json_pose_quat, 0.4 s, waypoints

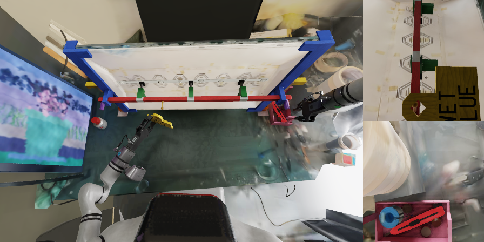R 391 -432 167, 13 2 -99, -99 9 -13, 29. L 358 162 177, 85 -52 0, -1 0 -100, 53. Camera 146 -4 750, 35 6 -94, 2 -100 -6
{"right": {"position": [0.391, -0.432, 0.167], "rotation": [0.056, -0.675, 0.735, -0.038], "gripper": 0.029}, "left": {"position": [0.358, 0.162, 0.177], "rotation": [0.342, -0.347, 0.618, -0.617], "gripper": 0.053}}

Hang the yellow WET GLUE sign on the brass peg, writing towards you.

{"right": {"gripper": 0.028}, "left": {"position": [0.379, 0.151, 0.182], "rotation": [0.342, -0.345, 0.618, -0.618], "gripper": 0.012}}
